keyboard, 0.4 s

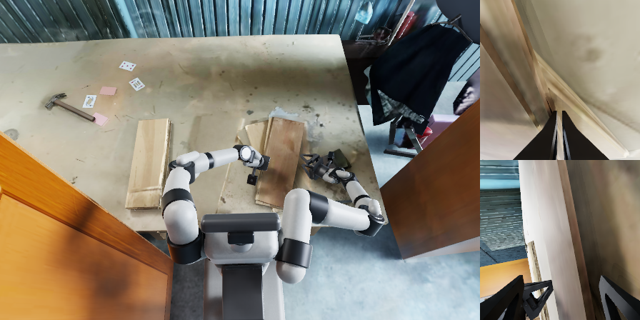R 280 1234 636, -65 35 67, 24 94 -25, 69. L 77 1260 635, 18 93 31, -94 8 33, 4. Camera 1292, -1 89 46, 100 2 0

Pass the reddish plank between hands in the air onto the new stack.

R> s1 L> a12 r18 w2 x1
